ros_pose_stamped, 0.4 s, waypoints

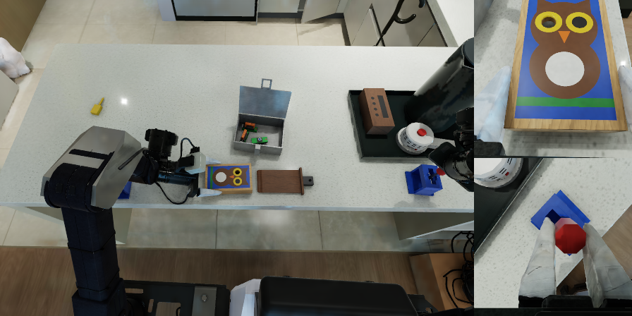R 345 -415 114, 31 -35 -88, -76 -65 0, 20. L 327 140 29, 6 -90 -42, -100 -6 1, 76. Camera 72 74 691, 43 2 -90, 4 -100 0
right_pose: {position: {x: 0.3447, y: -0.4151, z: 0.1144}, orientation: {x: 0.881, y: -0.406, z: 0.221, w: 0.099}}
right_gripper: {position: 0.0195}
left_pose: {position: {x: 0.3269, y: 0.1398, z: 0.0286}, orientation: {x: 0.616, y: -0.576, z: 0.390, w: 0.370}}
left_gripper: {position: 0.0761}

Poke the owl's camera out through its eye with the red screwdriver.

right_pose: {position: {x: 0.3444, y: -0.4130, z: 0.0946}, orientation: {x: 0.884, y: -0.402, z: 0.219, w: 0.098}}
right_gripper: {position: 0.0000}
left_pose: {position: {x: 0.3268, y: 0.1400, z: 0.0287}, orientation: {x: 0.617, y: -0.576, z: 0.390, w: 0.369}}
left_gripper: {position: 0.0363}
